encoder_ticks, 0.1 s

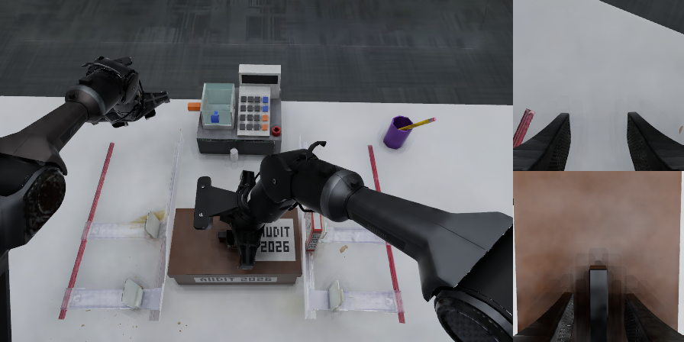R joints 40 105 -66 23 47 -66, 256 -3 109, 0 28 -96, 100 0 0, 35. L joints -11 133 -110 16 49 -46, 551 233 77, 41 18 -89, 39 -92 0, 40. Camera 13 -38 692, 54 0 -84, 0 -100 0
2500,3239,1292,2313,2583,1300,35,1920,3557,798,2228,2606,1525,40

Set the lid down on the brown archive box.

2498,3202,1229,2280,2679,1349,36,1920,3557,798,2228,2606,1525,40
